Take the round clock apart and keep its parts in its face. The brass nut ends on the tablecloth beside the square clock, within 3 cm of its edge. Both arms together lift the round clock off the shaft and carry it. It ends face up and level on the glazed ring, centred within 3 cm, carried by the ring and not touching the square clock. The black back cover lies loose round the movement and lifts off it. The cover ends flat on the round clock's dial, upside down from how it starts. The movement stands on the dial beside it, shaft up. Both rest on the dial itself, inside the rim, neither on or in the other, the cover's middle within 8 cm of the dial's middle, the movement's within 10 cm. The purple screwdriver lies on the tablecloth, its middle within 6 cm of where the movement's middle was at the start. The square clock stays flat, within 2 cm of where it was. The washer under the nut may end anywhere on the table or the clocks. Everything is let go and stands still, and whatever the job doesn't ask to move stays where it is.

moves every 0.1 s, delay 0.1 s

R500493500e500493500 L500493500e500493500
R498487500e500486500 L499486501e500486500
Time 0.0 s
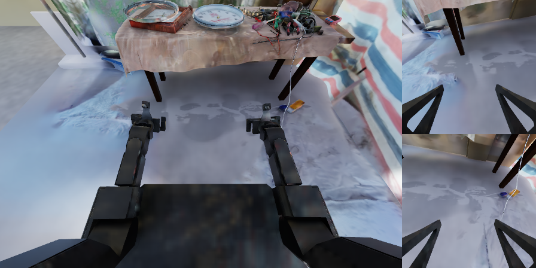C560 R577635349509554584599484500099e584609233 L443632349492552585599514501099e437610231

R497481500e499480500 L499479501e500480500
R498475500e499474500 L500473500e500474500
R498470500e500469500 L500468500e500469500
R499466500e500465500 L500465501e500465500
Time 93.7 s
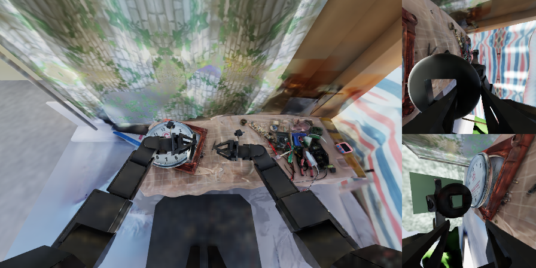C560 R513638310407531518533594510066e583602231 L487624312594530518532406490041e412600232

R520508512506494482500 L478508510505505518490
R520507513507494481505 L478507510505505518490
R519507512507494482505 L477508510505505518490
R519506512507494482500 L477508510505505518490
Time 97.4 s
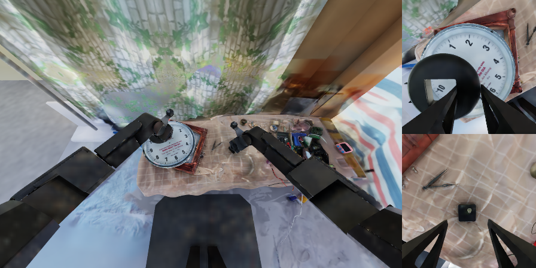C560 R544660327485596522583501555074e594590255 L452643331514597522587499450041e397583259

R498514499 L498526497
R496511498 L503524495
R491508500501499502500 L508522497
R489508500 L507524495
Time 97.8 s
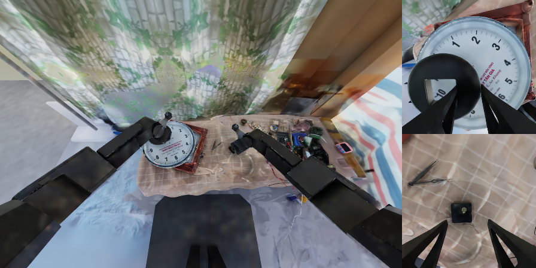C560 R547665327487597522584499554074e594591256 L449652332513596523587499451041e398584260

R491508499 L505520495
R491508499 L505515495
R491508500 L508513495
R491507500 L509511495
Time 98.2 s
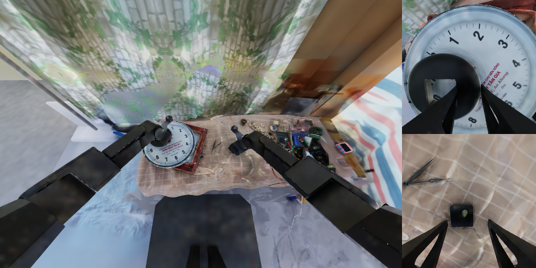C560 R547668327487597522584499554074e593591256 L448657332513597522588500452041e400585260

R491507500 L509510495
R492507500 L508509496
R492508500 L508509496
R492505499 L509508495
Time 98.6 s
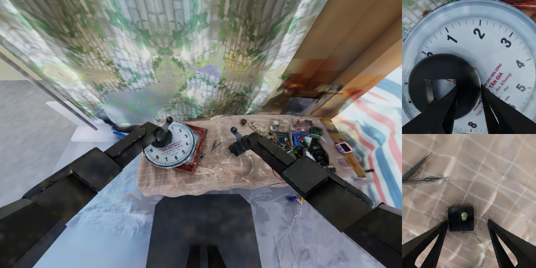C560 R547672327486597522584499555074e591591257 L448659332513597522588499452041e401585261

R491502499 L509505495
R490500500 L509504496
R490500500 L509503496
R491499500 L509503496
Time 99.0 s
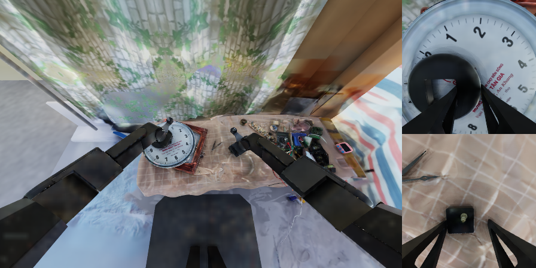C560 R547673327487597522584499554074e591592257 L448660332513597522588499452041e401586261

R491499500 L509503496
R493499500 L508503496
R495499501 L503502496
R498499500 L500501497
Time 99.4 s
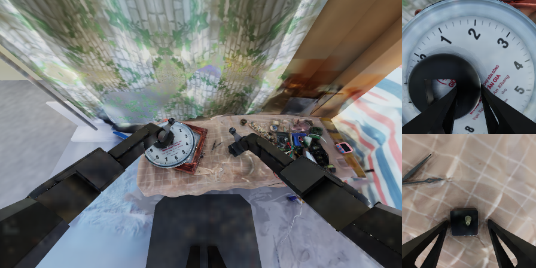C560 R545673327485596522584500555074e590592257 L450660332513597522587499451041e402586261

hold
hold
hold
R500499500500500500461 L500499500500500500514
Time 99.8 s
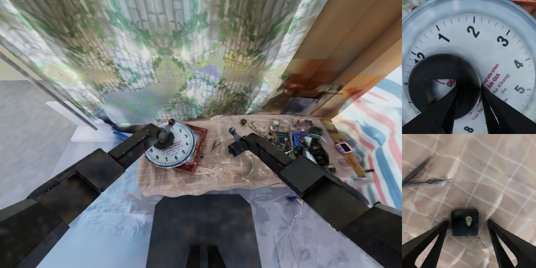C560 R545672327485596522584500555074e590592257 L450661331513597522587499451041e402586261

R500499500500500500461 L500499500500500500511
R500499500500500500474 L500499500500500500509
R500499500500500500491
R500499500500500500491
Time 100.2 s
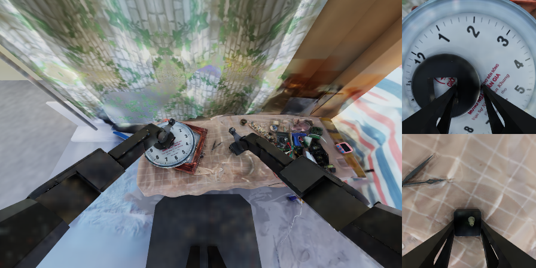C560 R545672327485596522584500555045e590592257 L450661331513597522587499451051e402586261

R500499500500500500491
R500490500 L500490500
R500481500 L500481500
R499474501 L502470502
R503473500 L498464503
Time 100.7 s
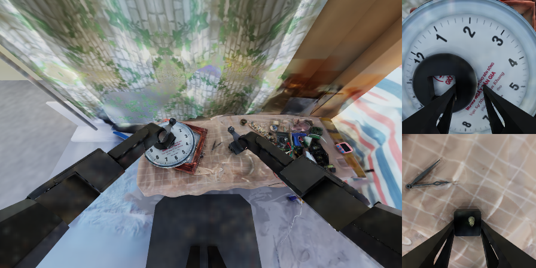C560 R543669327486597521583500556045e590592257 L452658330513597520586499450051e401586260

R507471501 L492458500503499498500
R506472498 L489454497504498498500
R502476497 L479466488505496497500
R501480496 L474480482507495496500
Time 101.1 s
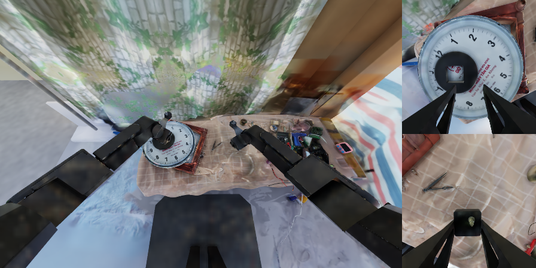C560 R543658329486596522583499556045e594590256 L448644329513596523588500452051e395583256

R502485495 L470491478505494498500
R500488496 L471491478505494498500
R498489497 L473486482507494497500
R496490498 L471487480506495497500
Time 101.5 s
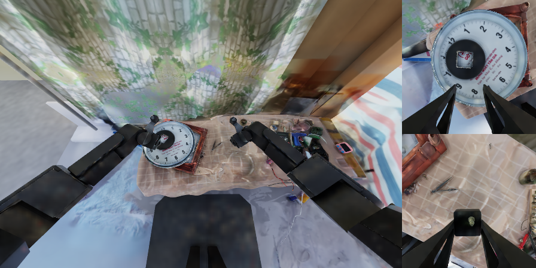C560 R542651328486596522583499556045e595590256 L436641320514593534592501460051e385579242

R492491500500499501490 L469489479505495497500
R490491502 L468489479506494498500e482485464
R488492502 L470489480506494498500e484485465
R483491505500498502490 L471490479506493498500
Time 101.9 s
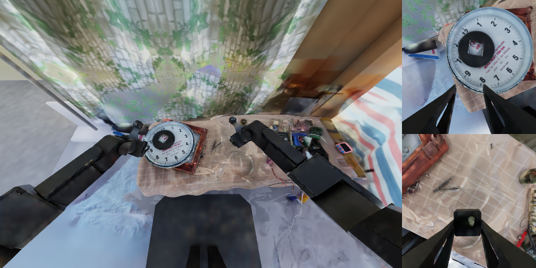C560 R540650328487597521583499556045e594590257 L425639312514590542595501468051e378574229

R481491506501498502490 L470488481506494498500
R484493505 L471488482505495498500
R489496502500499501490 L481491489503497499500
R491496502 L486492492503497499500
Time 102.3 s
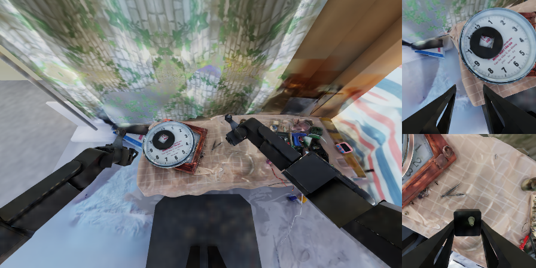C560 R534648329484596521582501558045e591591259 L414637305512587548597500475051e373568219

R493496503 L488491493504497498500
R492496502500499500490 L484493490502497499500
R492497502 L486493493501497500500
R494497502 L490492496502498499500
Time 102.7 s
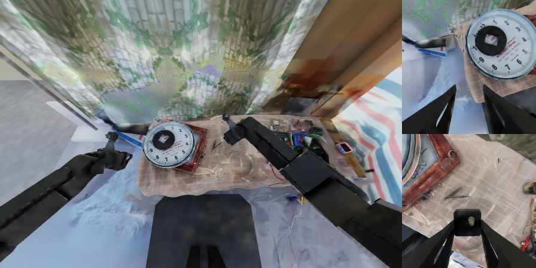C560 R532647330484596521581501558045e590591260 L410636302512585551598500478051e371564215

R496497502 L493493497
R496498501 L492494496501499500500
R496498502500499500490 L492494497502498500500
R495498502 L493494497
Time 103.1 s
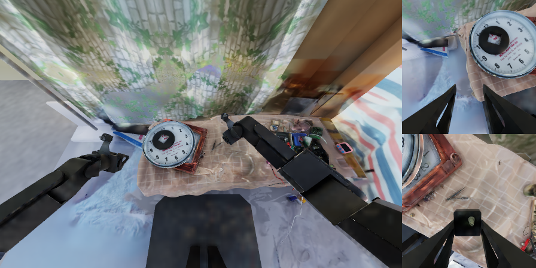C560 R530646330484596521581501559045e589591260 L407635300511583554598500480051e370562212

R497498502 L494494497501499499500
Re501496505 L496493500
Re502496504 L498495501
R502499501 L500495502
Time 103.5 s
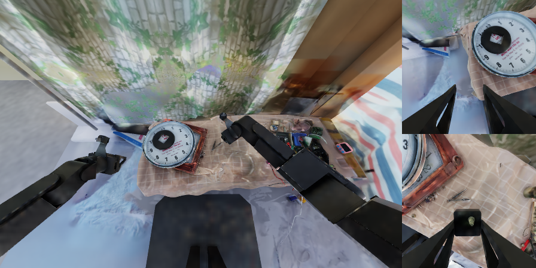C560 R529646330484596521580501560045e588591261 L406635299511583554598500482051e370561211

R502500501 L500495502
R503500501 L499495502
R503499501 L500495502
R502499501 L499495502
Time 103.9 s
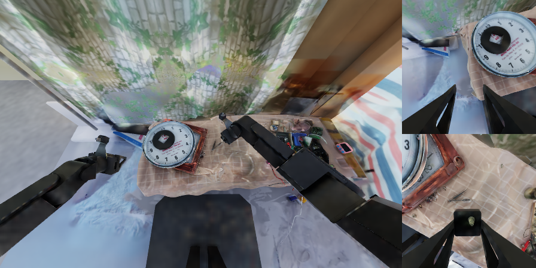C560 R529646330484596521580501560045e588591262 L406635299511583555598499482051e370560211

R502499501 L500497502
L500498501
hold
hold
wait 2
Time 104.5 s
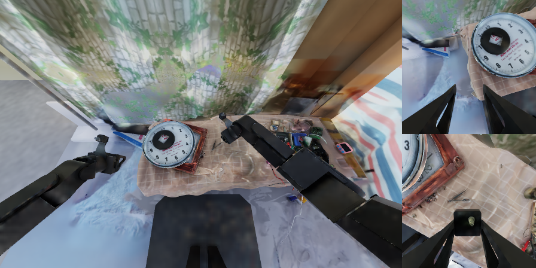C560 R529646331484596521580501560045e588590262 L406634299511583555598499482051e369560211

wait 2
R485499498500498500490
R470499496500497500490
R458499495500495500490
R448498493500494502490
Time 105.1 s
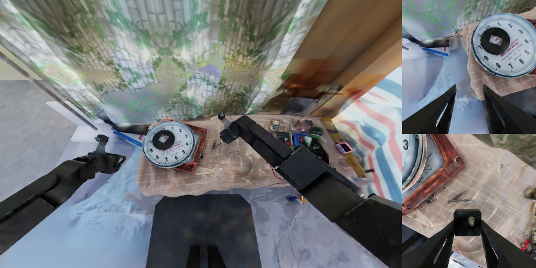C560 R523646330484597520579500561045e585591264 L406634299511583555598499482051e369560211

R451498494500495501490
R458499494500496500490
R457500494500495500490
R456499494500495500490
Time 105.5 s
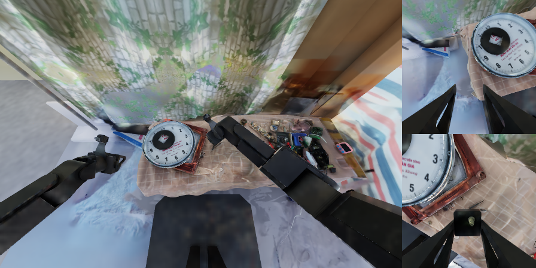C560 R508646328483596520576500565045e575594267 L406634299511583555598499482051e369560211

R456499494500495500490
R456498494500495501490
R456499493500495500490
R457499494500495500490
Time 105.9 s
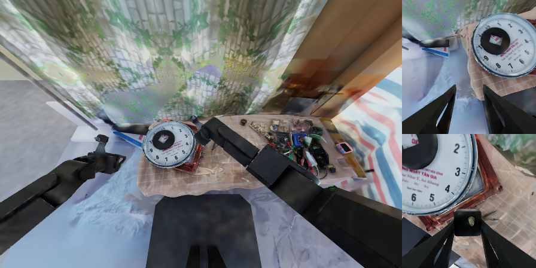C560 R493646327482596519572500569045e564594270 L406634299511583555598499482051e369560211

R455498493500495500490e469496513
R457498494500495500490e469494513
R460498494500495500490
R471498495500497500490
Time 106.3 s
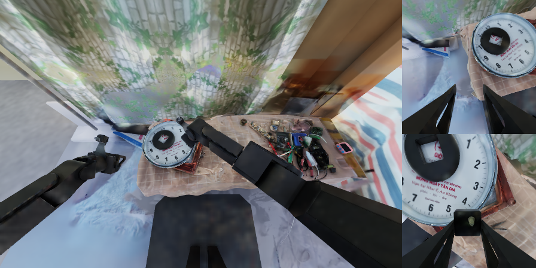C560 R479646325481597518569500573045e555593274 L406634299511583555598499482051e369560211

R475499494500497500490
R479499496
R478498497500498500490
R477496496500497501490e485492509
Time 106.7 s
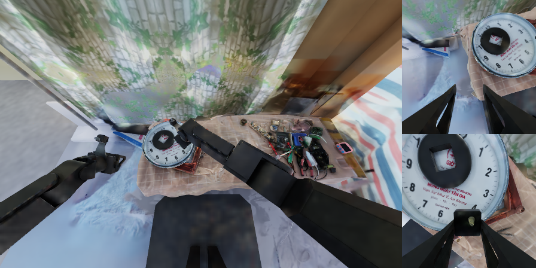C560 R473647324481597517568501574045e549593275 L406634299511583555598499482051e369560211

R481497497e489491510
R486497498501497499490
R486498496
R483497495
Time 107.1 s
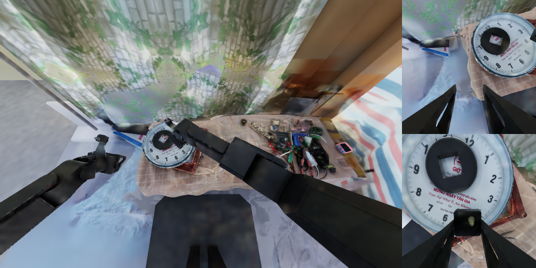C560 R469647324481597517566500575045e546591278 L406634299511583555598499482051e369560211

R484497496
R485497497500498501490
R489497497e495494506
R492497497e497495505
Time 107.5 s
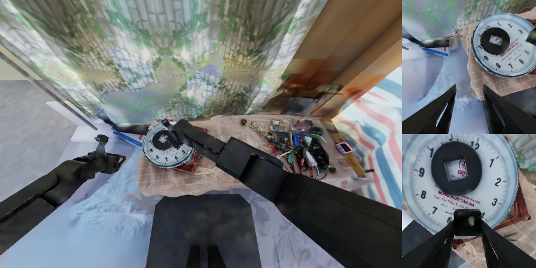C560 R465647323480597516566501575045e543590279 L406634299511583555598499482051e369560211

R495496498
R495497498
R495497497
R495498497
R497498498
R498499498
R497499498
R497499498
R497499498
R498499498
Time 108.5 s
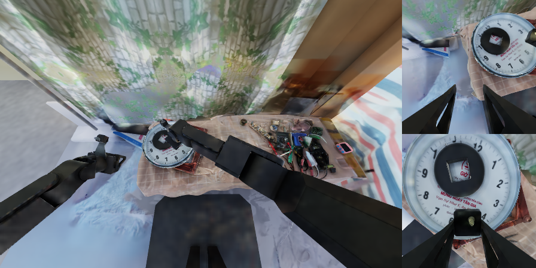C560 R464646323480597516565501576045e543589280 L406634299511583555598499482051e369560211

R499499499
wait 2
R500511498
R501519498
R504522497
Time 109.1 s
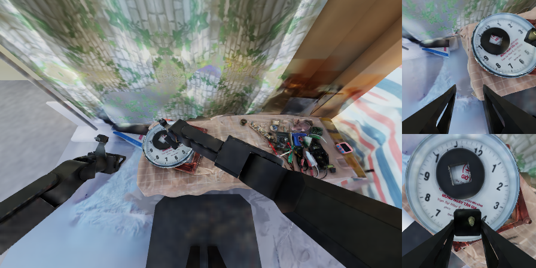C560 R463647324478596518565501576045e542589280 L406634299511583555598499482051e369560211

R507523495
R506521495
R504519494
R503516494
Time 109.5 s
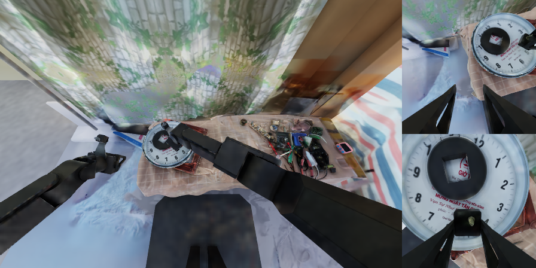C560 R464654324479596518565500576045e541589279 L406634299511583555598499482051e369560211

R503512495
R503511495e500497503
R503511496e499496503
R505508498
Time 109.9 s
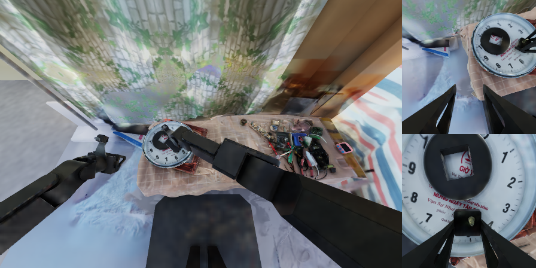C560 R463657322478596517564501576045e540589279 L406634299511583555598499482051e369560211

R506507504
R504507504
R505506503
R503502502
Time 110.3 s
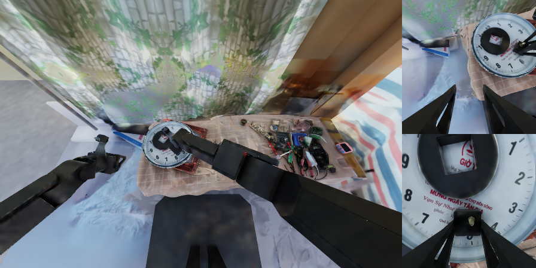C560 R464660321479597516565501576045e540589279 L406634299511583555598499482051e369560211

R501500502
R501500502
R501500502
R502500502
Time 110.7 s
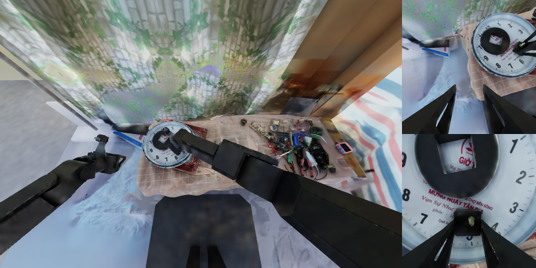C560 R464660321479597516565501576045e539589279 L406634299511583555598499482051e369560211

R501499503
R501499502
R501499502
hold
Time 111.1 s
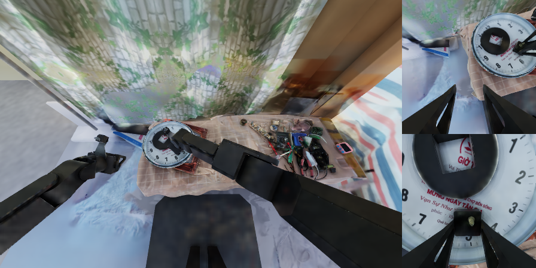C560 R464660322480597516565501576045e539589279 L406634299511583555598499482051e369560211

hold
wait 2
R500499501500500500516
R500499500500500500516
R500499500501500500512
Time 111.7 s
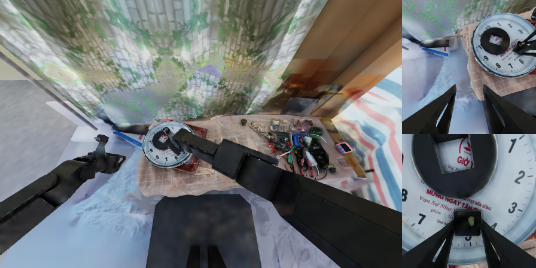C560 R465660322480597516565501576058e539589280 L406634299511583555598499482051e369560211

hold
hold
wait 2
R501485498
R501470498
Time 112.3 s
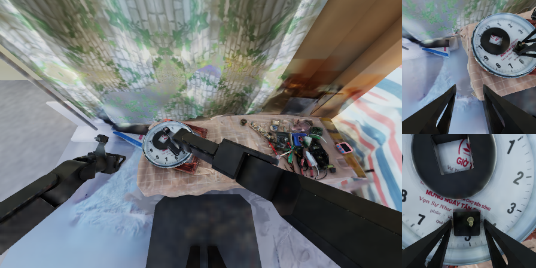C560 R465660322480597516565500576059e540589280 L406634299511583555598499482051e369560211

R507456500
R521454503
R534467505502507502500
R537480505502515502500
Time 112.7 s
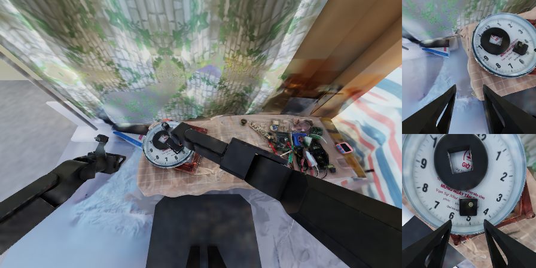C560 R471644321481597517567500574059e548590279 L406634299511583555598499482051e369560211

R525491499501511502500
R524500489499511502500
R532501491499515501500
R530501494500512501500e523504488
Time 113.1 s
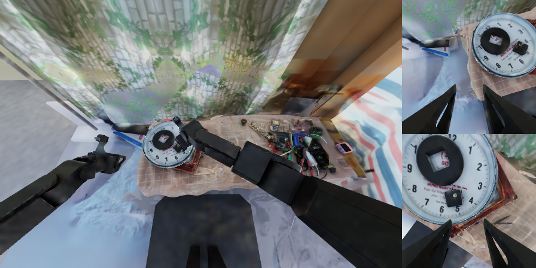C560 R481641321484596522580500560059e557592275 L406634299511583555598499482051e369560211

R533502495500513501500e524503488
R534500494500514501500
R526500492499511501500
R531502492499512500500
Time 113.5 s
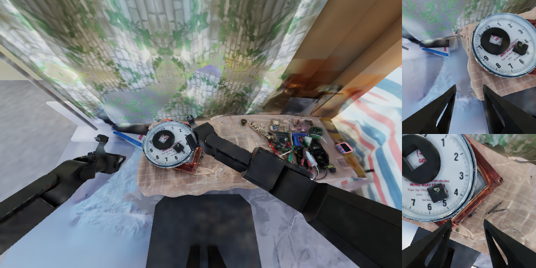C560 R493642320488596525589500545059e565594270 L406634299511583555598499482051e369560211

R535499495500516501500
R530500495500513501500
R533503493500513500500
R535501494500515501500e520500486
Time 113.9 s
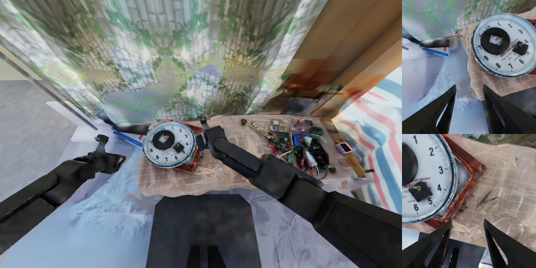C560 R503642320492596528596500529059e570596266 L406634299511583555598499482051e369560211

R530501493499512501500e519499490
R534502495499512499500
R534502493500515500500
R528502492500512501500
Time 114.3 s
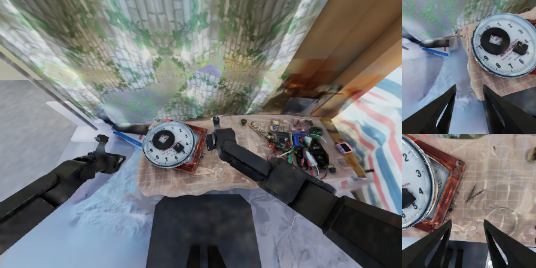C560 R514642319497595530599500511059e576596262 L406634299511583555598499482051e369560211

R534505492499513500500
R538503495500516500500
R532502496500513500500
R534504494500512500500e517497488
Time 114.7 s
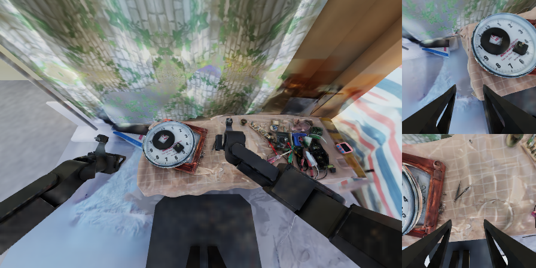C560 R526643317502595530600501492059e580597256 L406634299511583555598499482051e369560211

R537504494500515500500e517496488
R535504493499513500500
R534505493499513500500
R534506492499515501500
